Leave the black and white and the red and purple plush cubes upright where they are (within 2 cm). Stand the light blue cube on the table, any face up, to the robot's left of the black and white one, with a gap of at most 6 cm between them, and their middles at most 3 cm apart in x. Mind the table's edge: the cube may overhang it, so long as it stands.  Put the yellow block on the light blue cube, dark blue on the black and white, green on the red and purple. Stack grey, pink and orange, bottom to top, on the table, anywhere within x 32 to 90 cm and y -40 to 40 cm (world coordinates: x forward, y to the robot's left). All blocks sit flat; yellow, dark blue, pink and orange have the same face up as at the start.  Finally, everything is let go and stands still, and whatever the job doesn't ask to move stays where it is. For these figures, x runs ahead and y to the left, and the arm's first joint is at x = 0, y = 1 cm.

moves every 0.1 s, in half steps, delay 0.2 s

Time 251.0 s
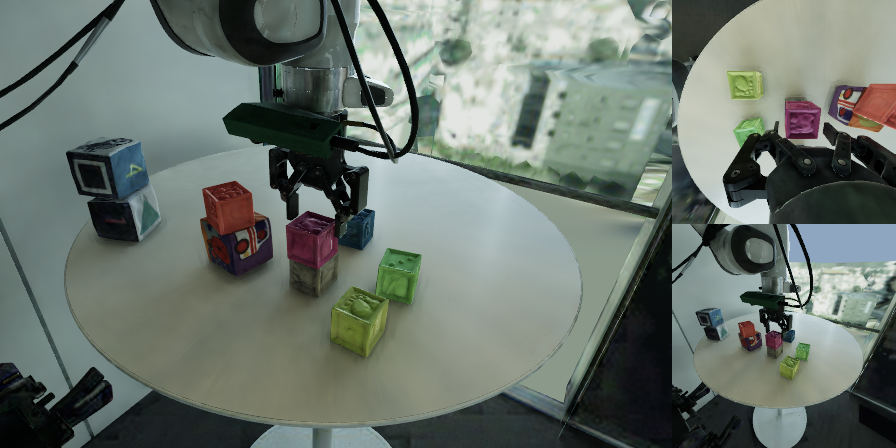C529 R493569374499600501416499555078e416446302

R347422532495548498500
R328480533495554498500
R356540517493544499500
R394576499492532497500
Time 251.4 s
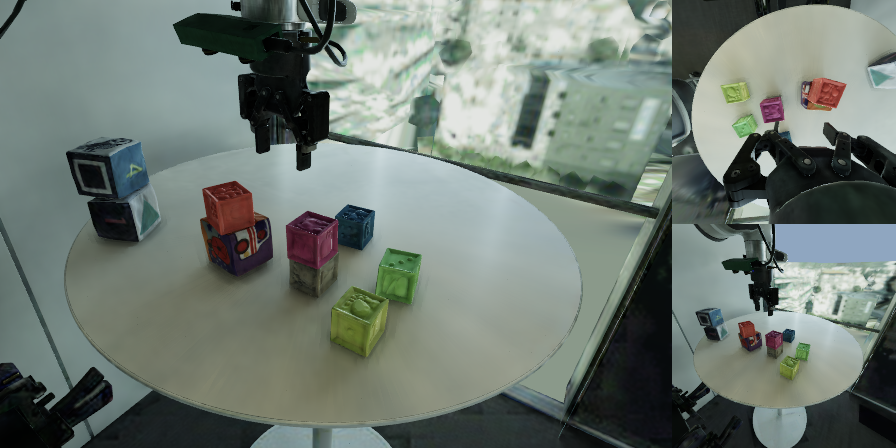C529 R475552383499600502429497571078e408441295

R447564487496518495500
R482542481497510493500
R500518483500506494500
R503504486500504494500
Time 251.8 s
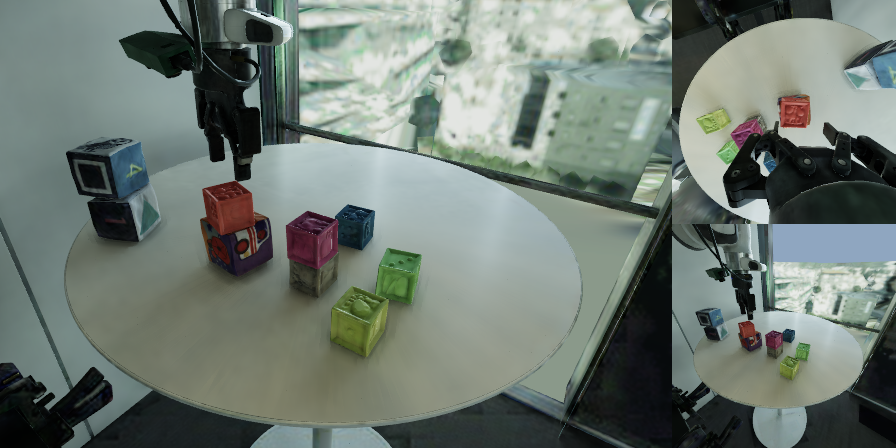C529 R461561385497600500439498579078e405441295

R503500486500502494500
R503500486498502494500
R500500485
R497498488
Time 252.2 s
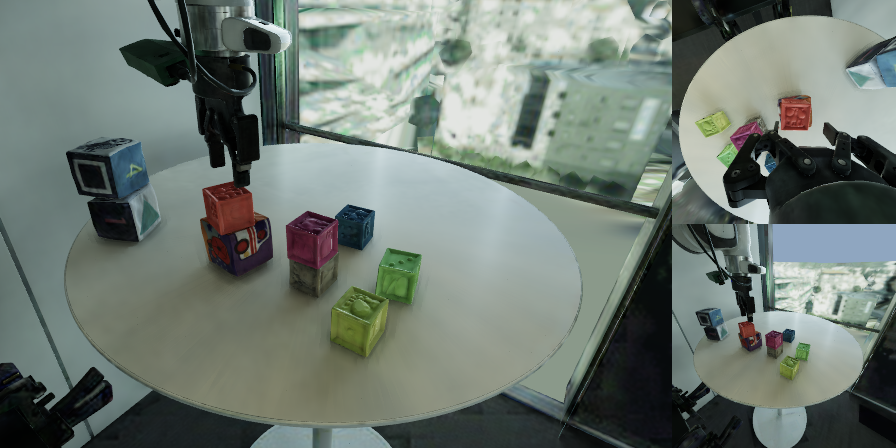C529 R462562385499600500440499580078e405441295

R497496493
R496496495
R497496499
hold
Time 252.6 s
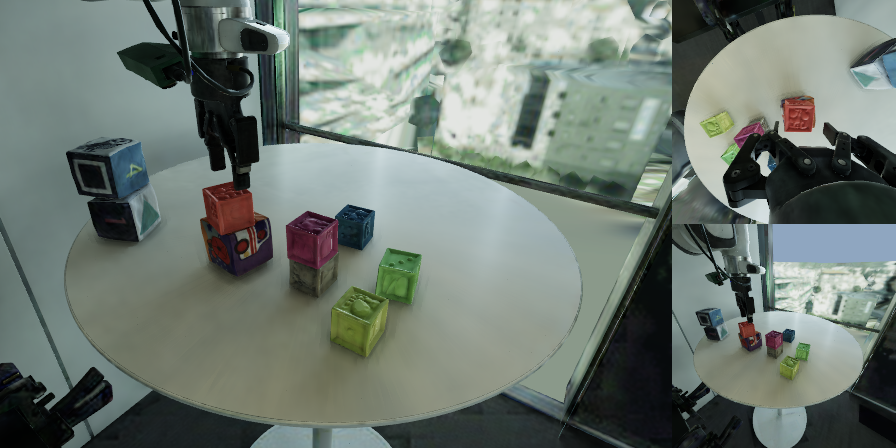C529 R462562383500600499440501580078e405440294

hold
hold
hold
R500528500
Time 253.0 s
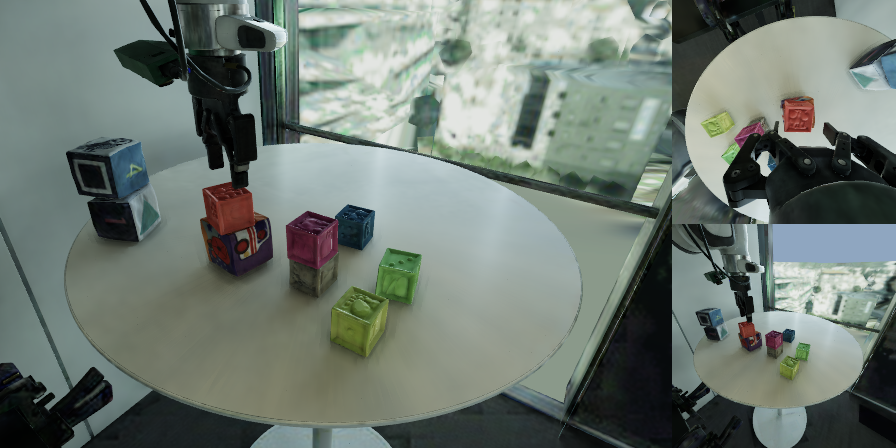C529 R461561383500600499440501580078e405440294

R499554498
R499572496
R499584496
R500564500
R501540504
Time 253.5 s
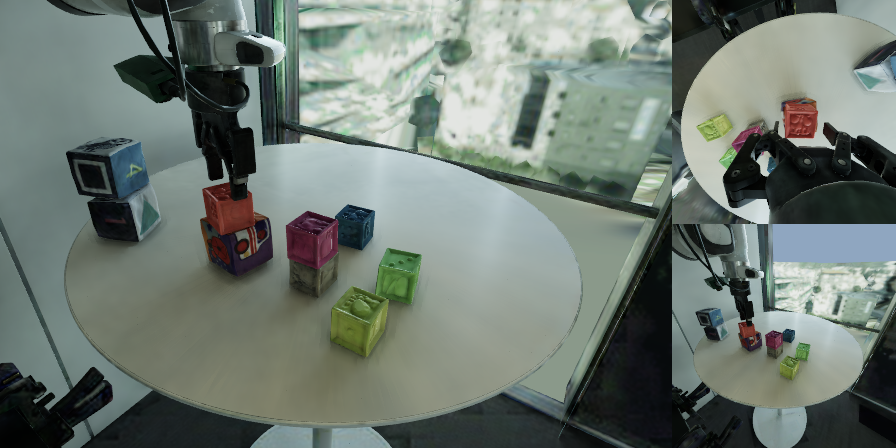C529 R461570382501600499440501580078e406441296

R503518507
R503506507
R503502507
R503502507
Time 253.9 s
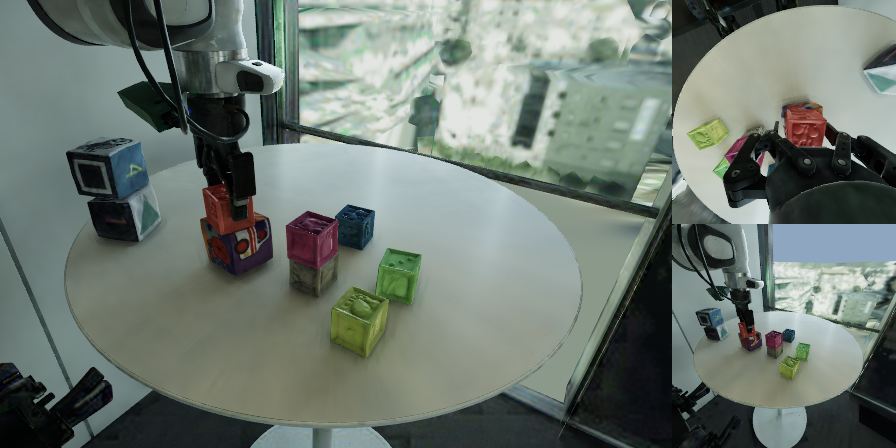C529 R461573381501600499440501580078e407442299

R502502506
R502502506
R502502506
R501500504
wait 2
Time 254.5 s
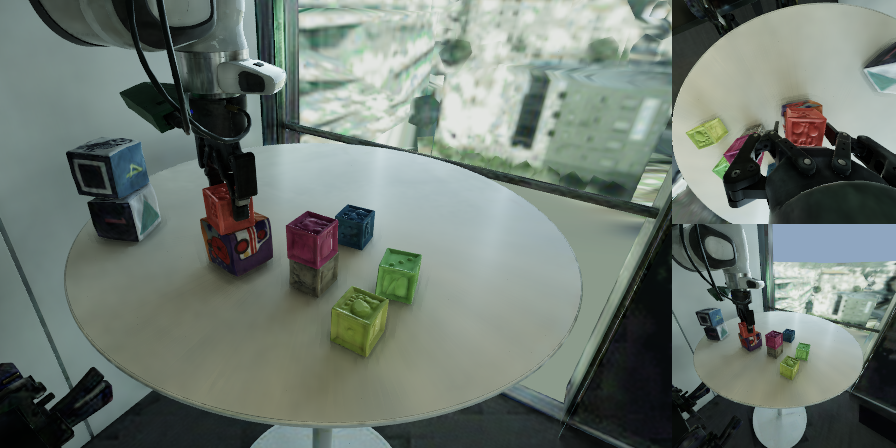C529 R461573382501600499440501580078e407442299

hold
hold
hold
R499500498500500500460
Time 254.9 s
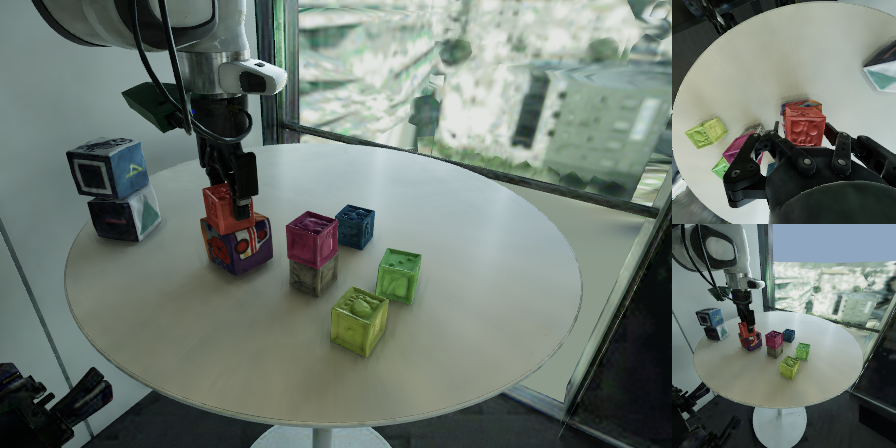C529 R461573382500600499440501580078e407442299

R499498498500500500460
R499498498500500500460
R499498498500500500460
R503476497500500500460
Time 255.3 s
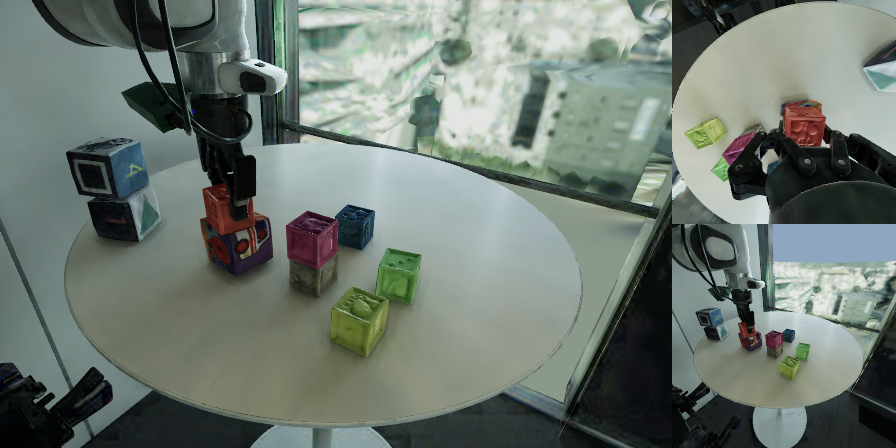C529 R461573382500600499440501580054e407442299

R507454495500500500460
R536422483500488500460
R564394472500476500460
R601390457500462500490
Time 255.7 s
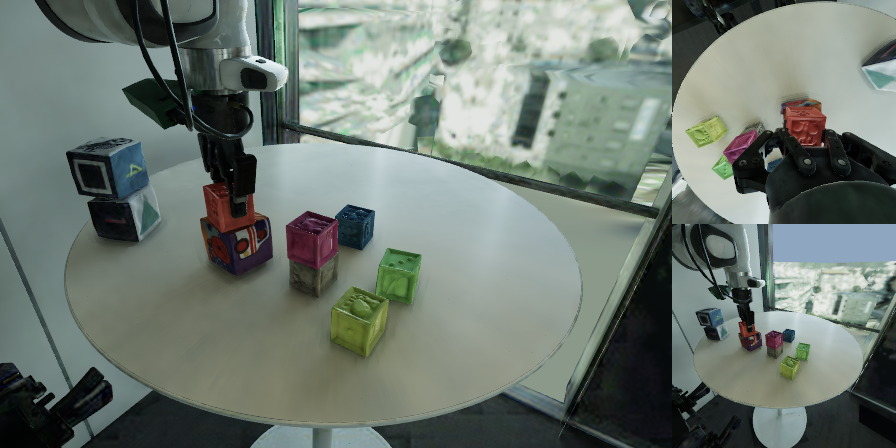C529 R462570383500600500439501579050e407442298

R624396448500454500490
R635436445500448500490
R638474447498446501490
R602526463498462501490
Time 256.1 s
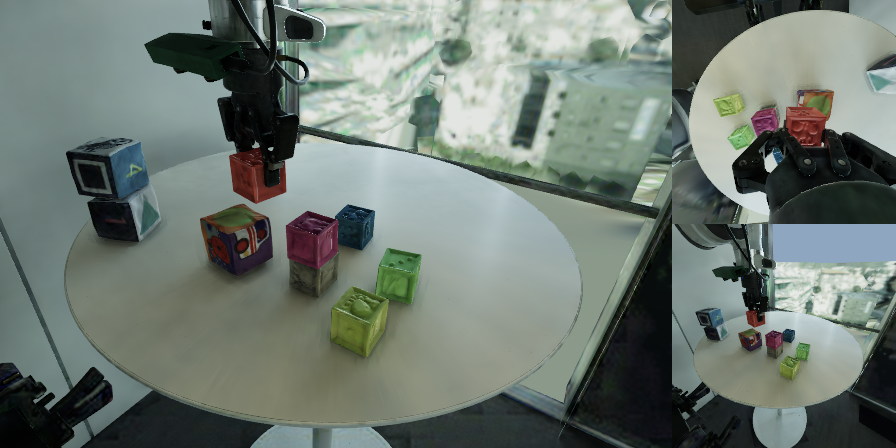C529 R479555377501600501424500565050e408441294

R567566479496478501490
R532564498496488501490
R517546510497494499490
R512520513
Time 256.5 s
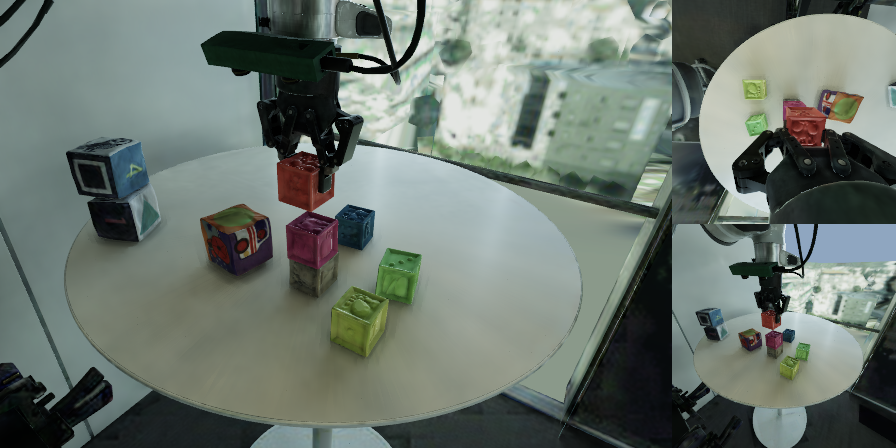C529 R491559370499600500414500552050e412442296

R510502513
R507494512
R506494510
R503498507
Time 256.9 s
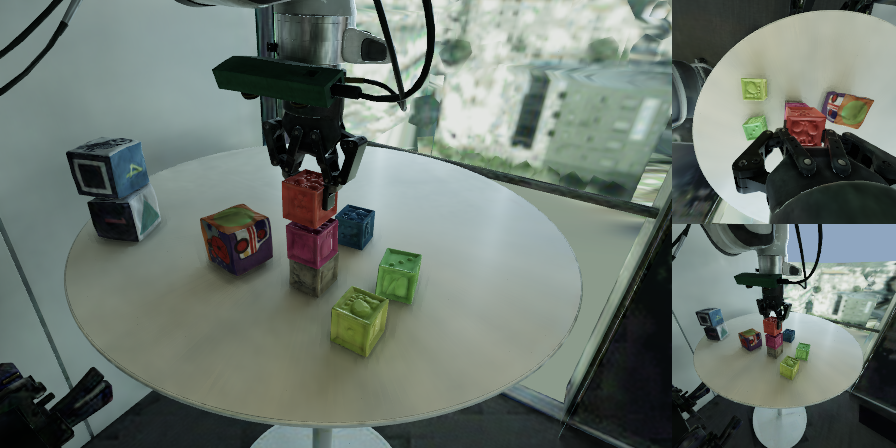C529 R493562371499600499414500551050e414443298

R501500504
hold
hold
hold
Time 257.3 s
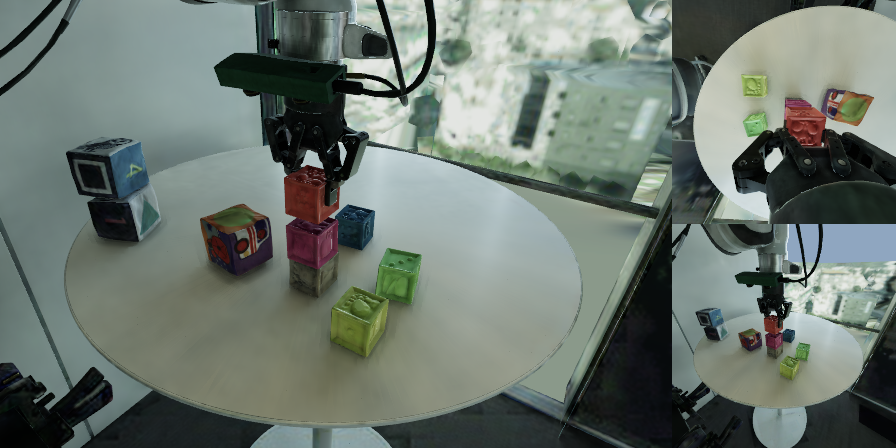C529 R493561372500600500414500550050e414443299

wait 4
R499518498
R499534498
R499534498
R499526496
R497512497
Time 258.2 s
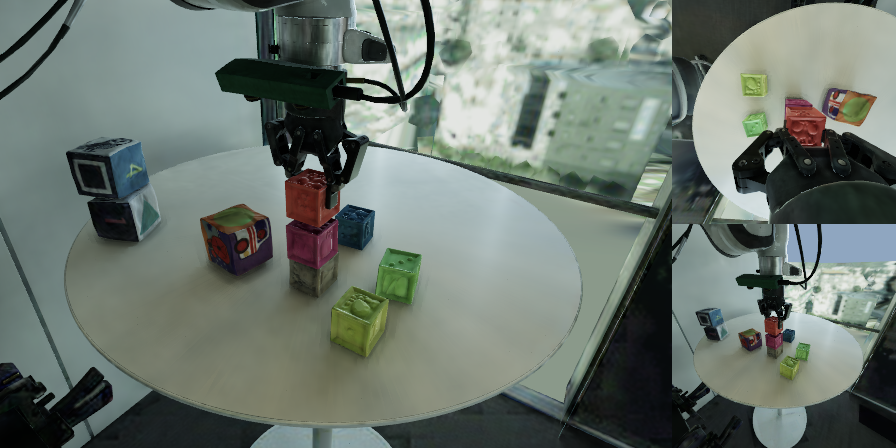C529 R493564372501600499414501550050e415444299

hold
hold
hold
hold
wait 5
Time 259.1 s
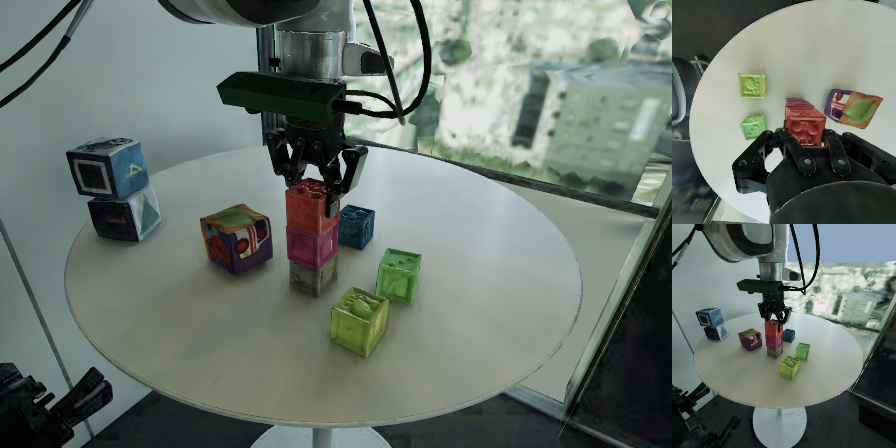C529 R493566372501600499414501551050e415444300

hold
hold
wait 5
R501500502501502502528
R501500502501502502528
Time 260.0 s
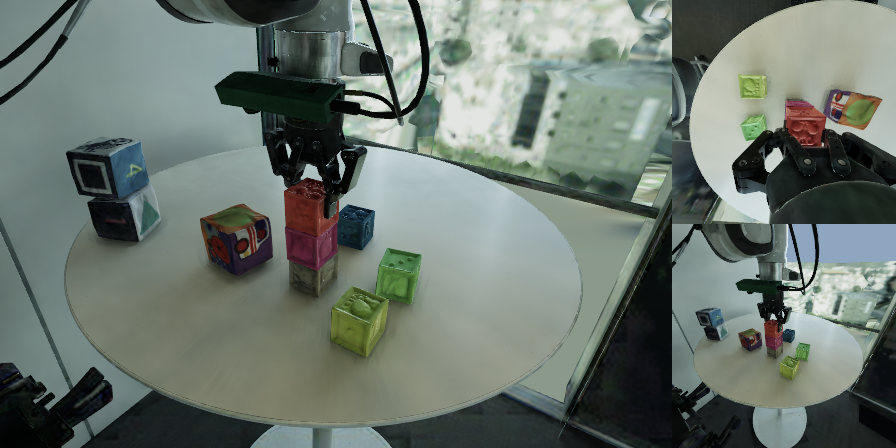C529 R493566371501600499414501551050e415444300

R501500502500500500528
R501498502500500500520
R503468501500500500511
R503438501
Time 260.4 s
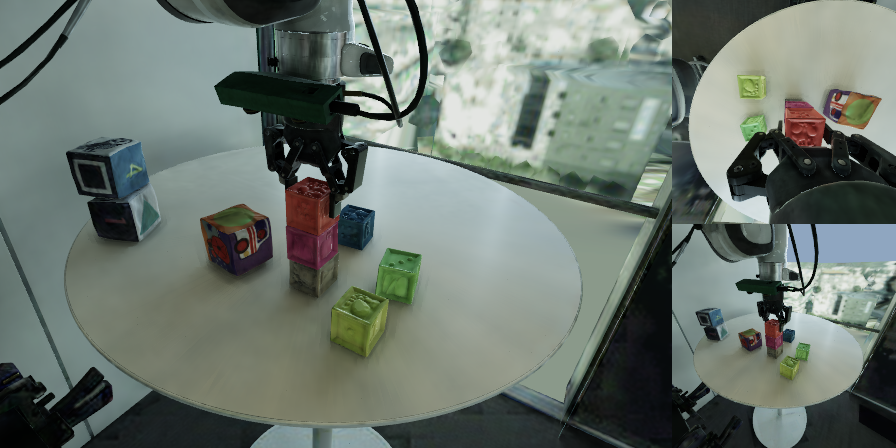C529 R493566372500600500414500551076e415444299

R530398499500496500500
R555366497498492501500
R605374492497482499500
R644396489496474500500
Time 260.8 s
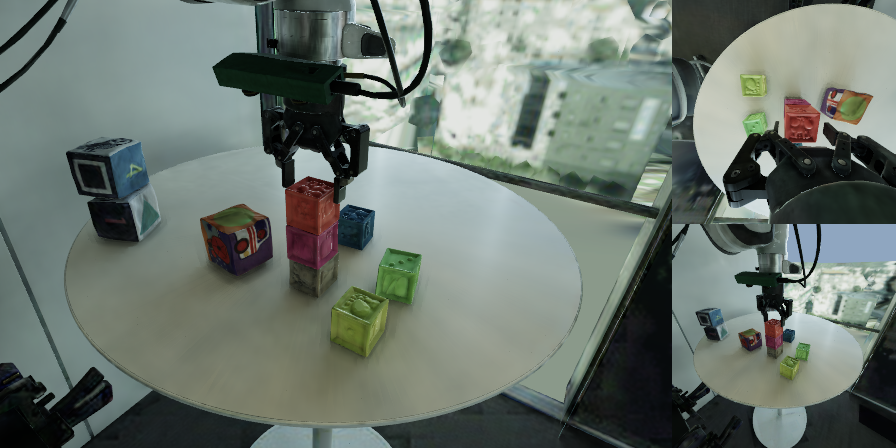C529 R496553372500600502414499550078e414443297

R665454487496470500500
R670506494494470500500
R635586504493476503500
R598644512493484505500
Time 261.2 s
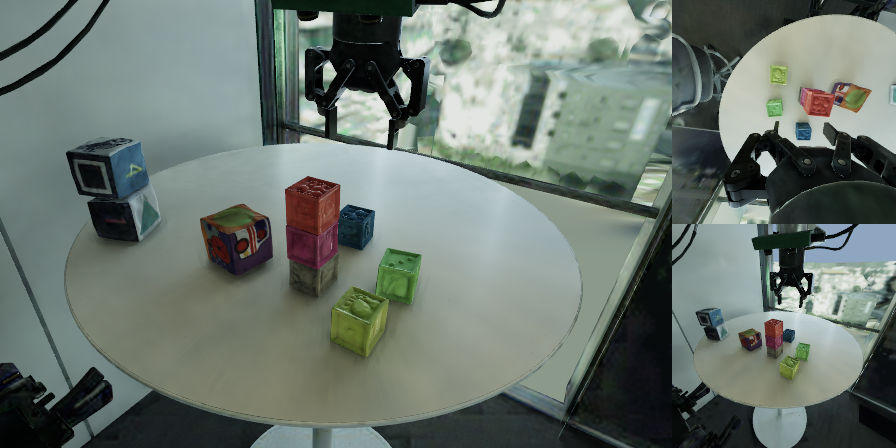C529 R513542369502600503409501541078e418445298

R561678517493488503500
R542688518496492500500
R530664516497492499500
R522638513499494498500
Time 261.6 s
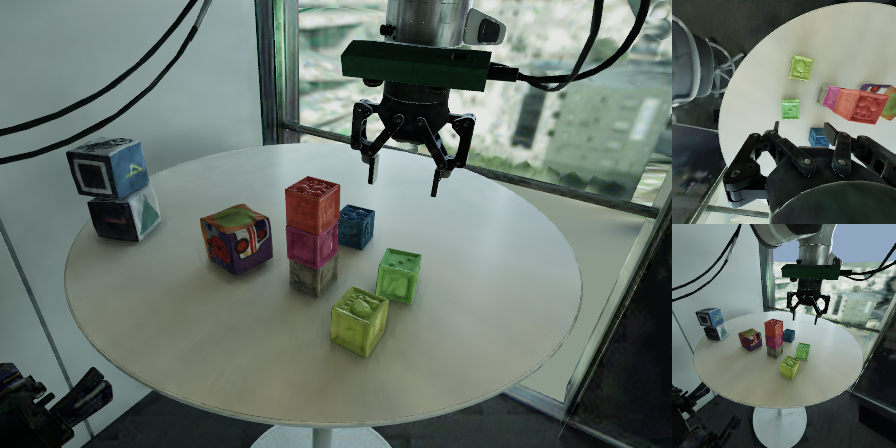C529 R523564368500600500407500537078e429453307

R517586510501494497500
R514542507
R512512508502494499500
R509498507
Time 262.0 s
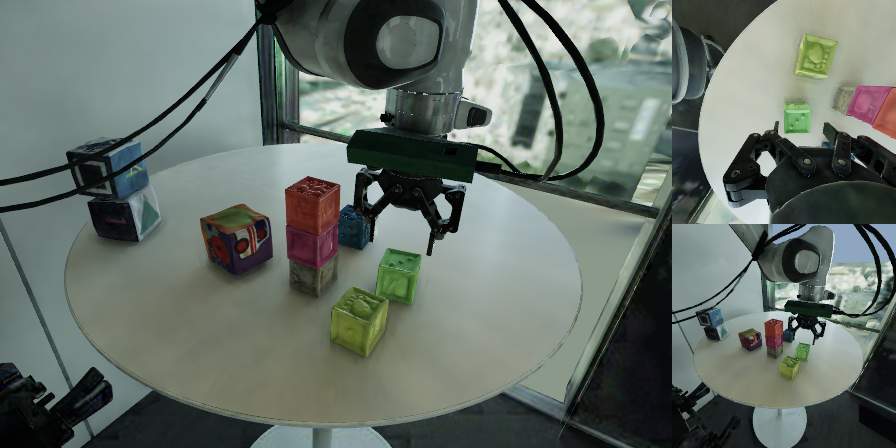C529 R524581369500600499407500537078e435459313

R509498507
R509498507
R509498507
R509500505
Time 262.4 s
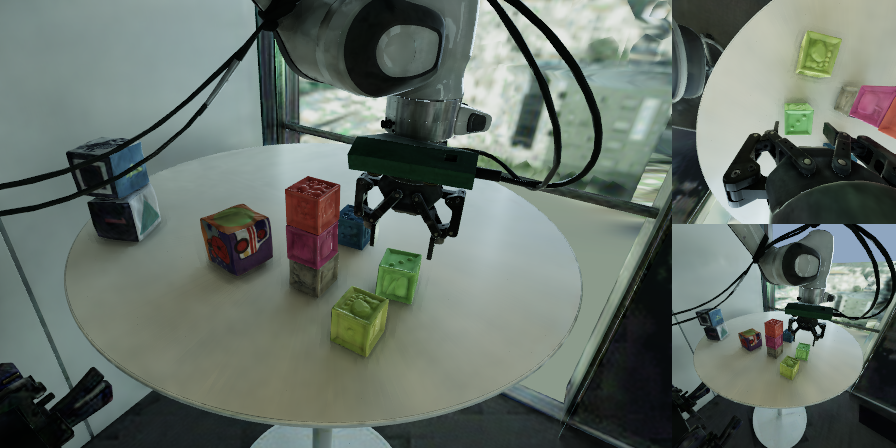C529 R525581370500600499406500535078e436460313

R505502502
R503504501
R503506501
R501506502
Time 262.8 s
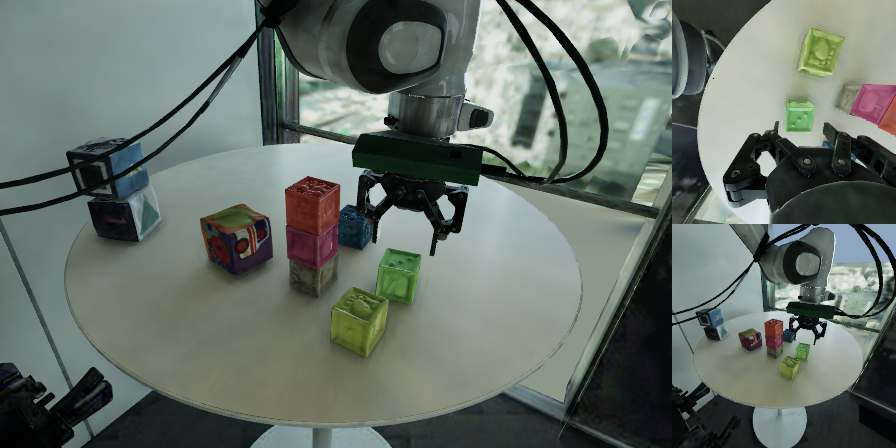C529 R526580370500600500406500534078e436460313

R500506500
R500502500
hold
hold
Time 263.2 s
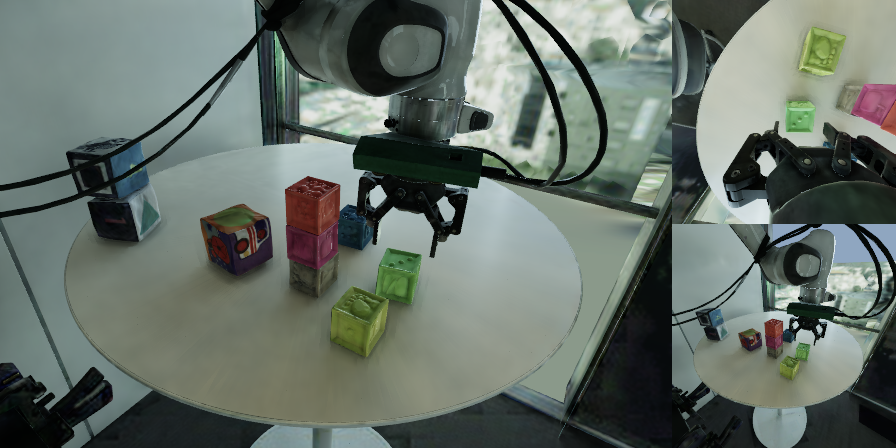C529 R526581370500600500406500534078e436461314

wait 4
R499526496
R500550494500498500500
R499570492
R498580494
R499562496
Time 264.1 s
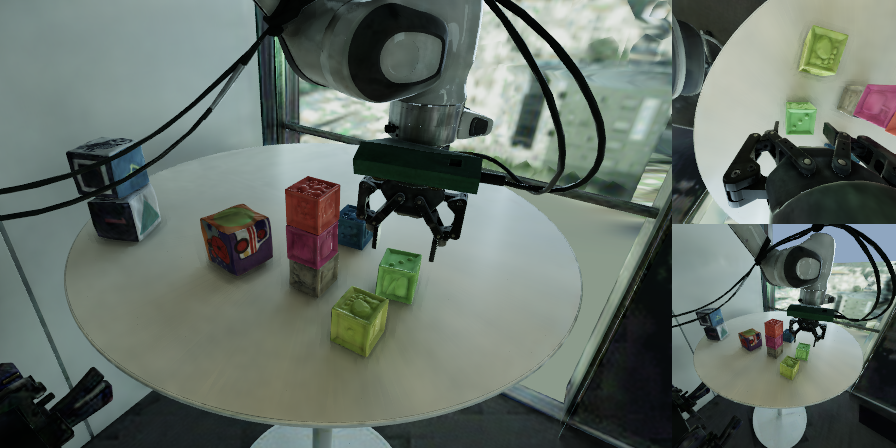C529 R526585370499600499406499534078e437462315

R499536498
R500514500
hold
hold
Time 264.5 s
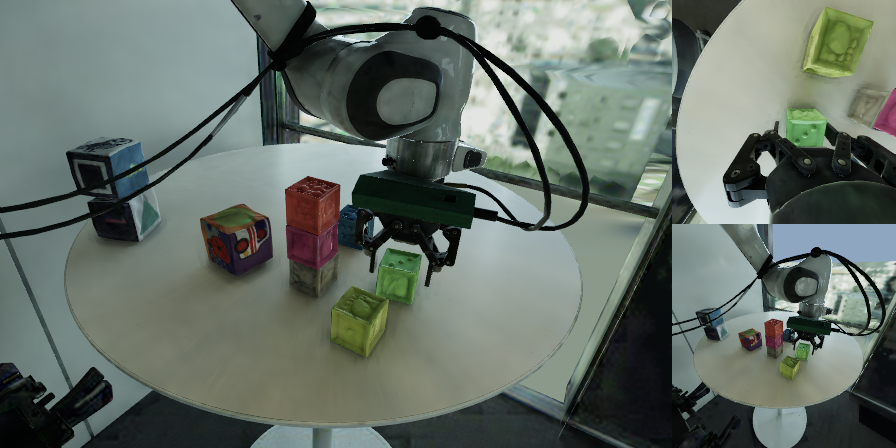C529 R525593369499600498406499534078e440466317

hold
hold
R495498498
R492498497
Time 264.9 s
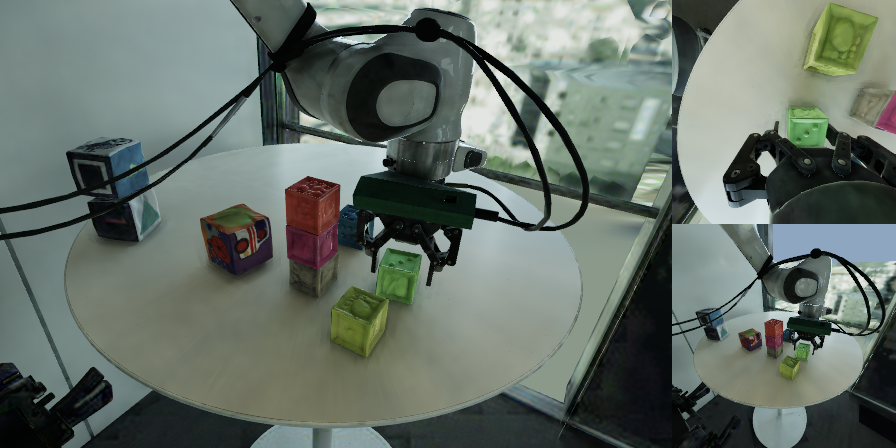C529 R526593370500600499406500533078e440466317

R492498497
R494496496
R495496498
R497496499
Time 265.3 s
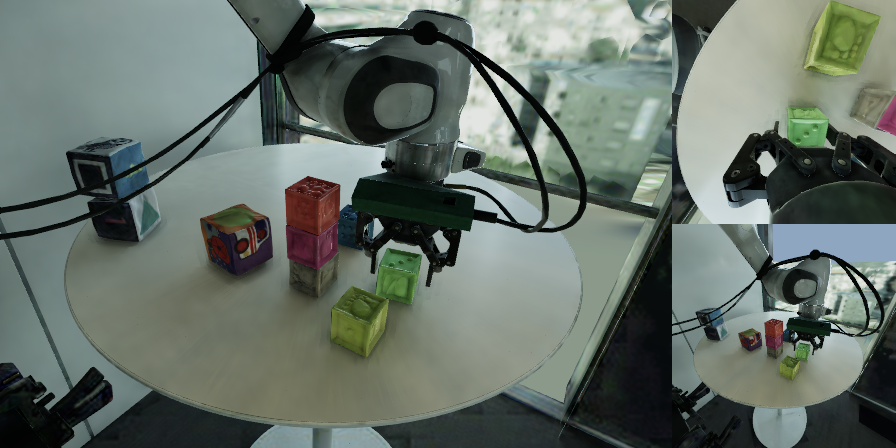C529 R526593369500600500406500533078e440465317

hold
hold
hold
hold
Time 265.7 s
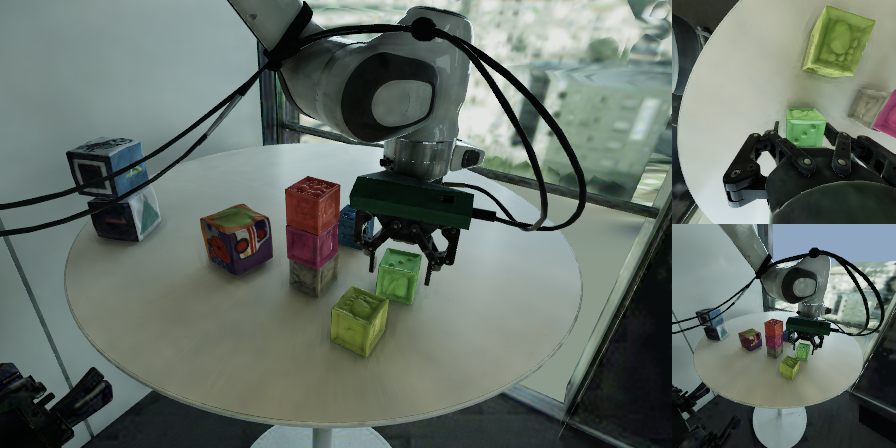C529 R525592369500600500406500533078e439465316

hold
R500502500500500500460
R502502499500500500460
R502502499500500500460
R502500499500500500460
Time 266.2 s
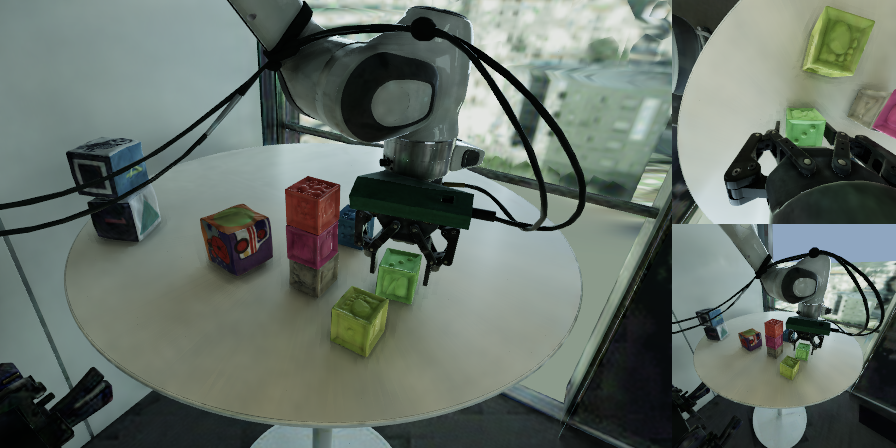C529 R525593369500600500406500533064e439465316

R502474499500500500460
R500450500500500500460
R500398500500500500460
R497354497498500501460
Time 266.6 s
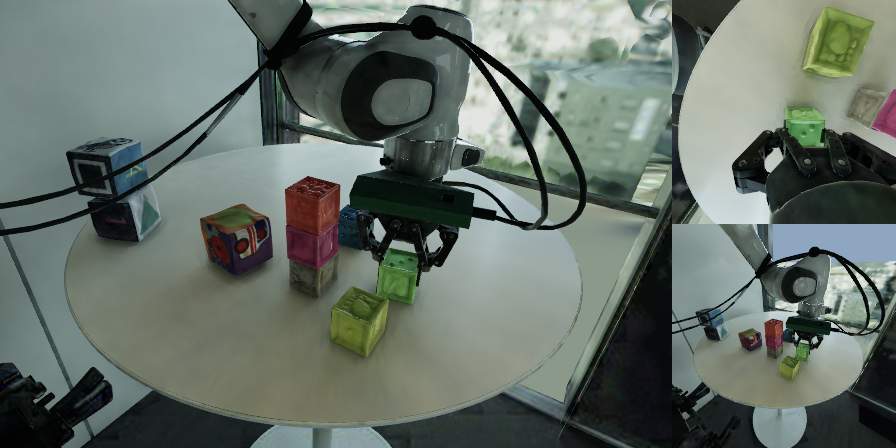C529 R526591369501600500406501533050e438463315

R493320494
R494304490
R479306491494504500490
R465314495491508499490
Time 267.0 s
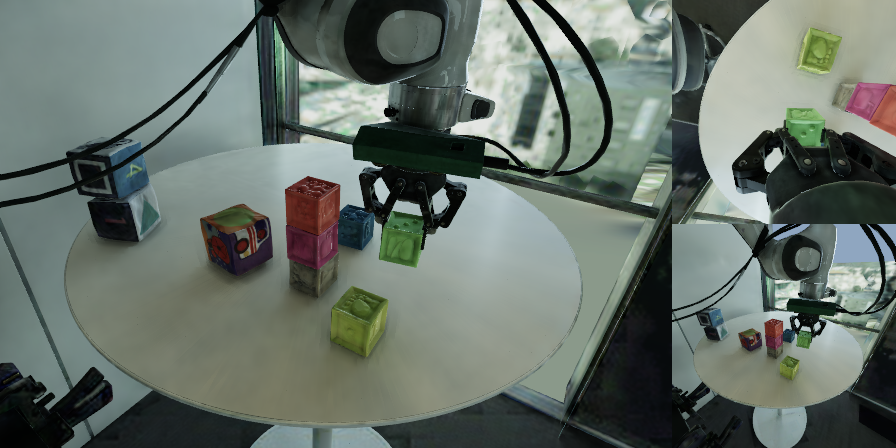C529 R525570371500600503405499532050e433456310

R434334503491514499490
R409350511489520500490
R383372519489526500490
R366390520489530500490
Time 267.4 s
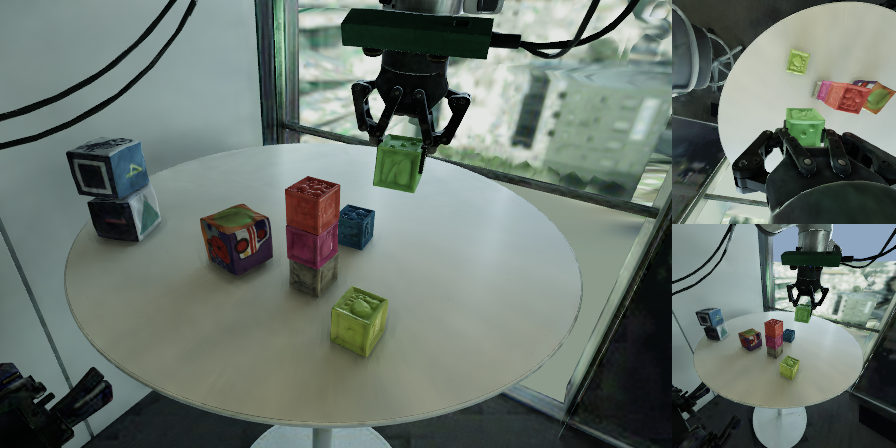C529 R518543373500600504407498536050e423448302

R349414520490534497490
R339430517490536497490
R332456516490538497490
R329478515492538497490
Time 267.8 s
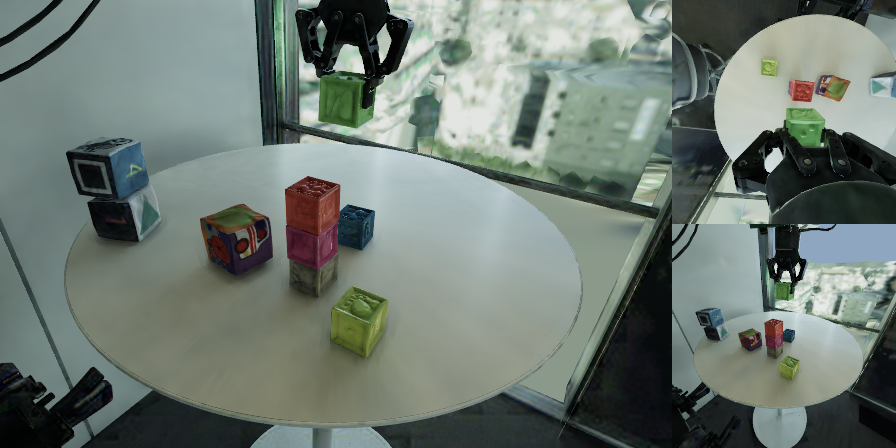C529 R497528381499600503412498548050e412442296

R343526511492536497490
R359568507492534497490
R401616501494526496490
R435648498495518493490
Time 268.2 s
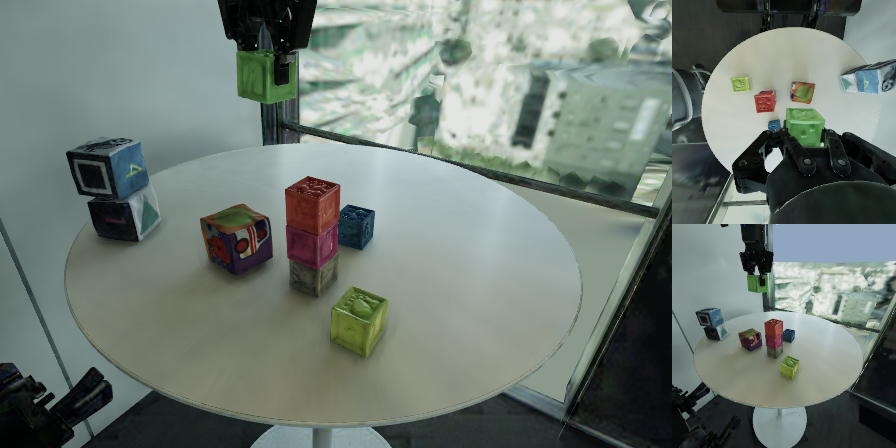C529 R468531387498600502422497562050e404439290

R469668493495512493490
R491674493496508495490
R505656496496506495490
R511636500496504495490
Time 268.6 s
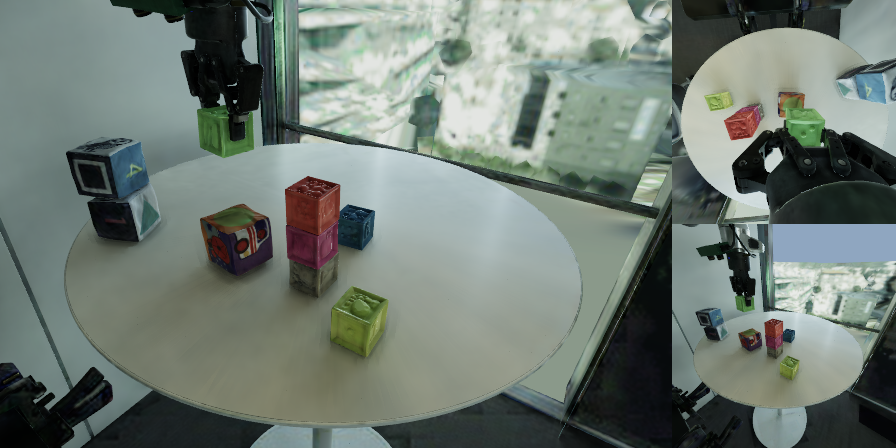C529 R461552386498600501424498565050e403440292

R511584506498504494490
R512542508498504494490
R510510509499504496490
R510496509499504496490
